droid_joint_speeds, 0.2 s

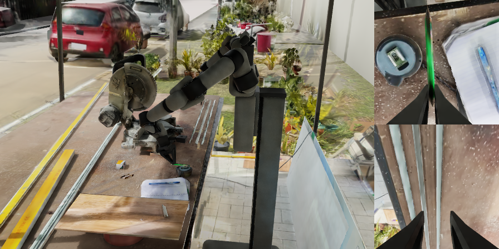R joints -70 78 -98 -64 -4 -19 -42, 271 -585 129, 0 -14 -99, 100 -1 1, 29. L joints -63 42 -83 -76 -35 -70 -57, 299 208 83, -42 8 -91, 15 99 2, 6. Camera 12 1789 853, 13 -93 -34, -99 -14 0

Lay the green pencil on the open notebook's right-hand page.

[0.00, 0.00, 0.00, 0.00, 0.00, 0.00, 0.00, 0.67, 0.05, 0.06, 0.08, 0.15, -0.04, -0.08, 0.05, 1.00]
